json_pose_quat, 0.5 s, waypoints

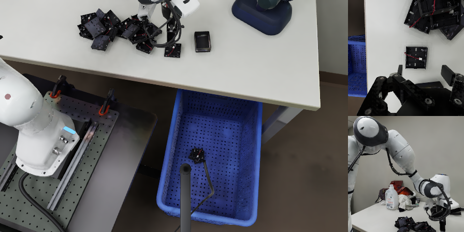R 445 -285 89, 0 3 -100, 97 22 0, 78. Camera -152 -481 831, 37 12 -92, 30 -95 0
{"arm": {"position": [0.445, -0.285, 0.089], "rotation": [0.010, -0.623, -0.782, -0.009], "gripper": 0.078}}

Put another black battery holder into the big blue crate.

{"arm": {"position": [0.443, -0.287, 0.082], "rotation": [0.002, -0.631, -0.776, 0.001]}}
